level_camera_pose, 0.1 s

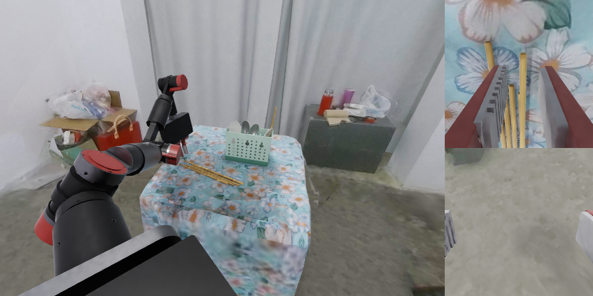R 678 715 -38, 57 69 44, 59 3 -81, 70. L -164 493 783, 18 98 -7, 53 -4 85, 18. Base. Head 53 31. Camera 551, 1 51 86, 100 -1 0
R669679241557569544559503419070 L459623446518598493553496585018 B500500500 E500500

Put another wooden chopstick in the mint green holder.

R670679241557569544559503419070 L458623446519598493552496585016 B500500502 E499500
